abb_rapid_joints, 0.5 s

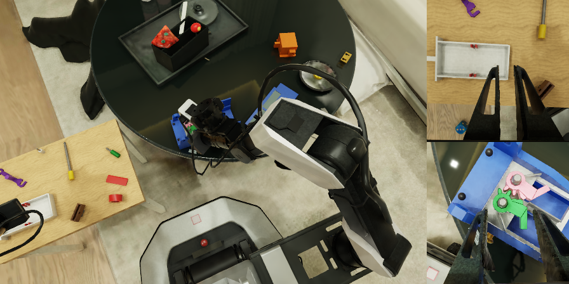R joints 29 135 -60 -26 -1 0, 434 -97 60, 58 31 -76, 47 -88 -1, 39. L joints 3 109 -46 -9 -1 1, 389 355 154, 58 4 -81, 5 -100 -1, 15. Camera 157 -33 742, 31 -13 -94, -39 -92 0
T_ROB_R: MoveAbsJ [28.7,134.5,-60.0,-26.2,-0.9,0.1], vmax, fine, tool0;
T_ROB_R: g_MoveTo 39.2;
T_ROB_L: MoveAbsJ [3.2,108.6,-46.4,-8.6,-0.7,0.7], vmax, fine, tool0;
T_ROB_L: g_MoveTo 14.8;

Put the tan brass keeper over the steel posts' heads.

T_ROB_R: MoveAbsJ [29.1,128.7,-57.2,-24.3,-1.6,0.6], vmax, fine, tool0;
T_ROB_R: g_MoveTo 39.0;
T_ROB_L: g_MoveTo 14.4;
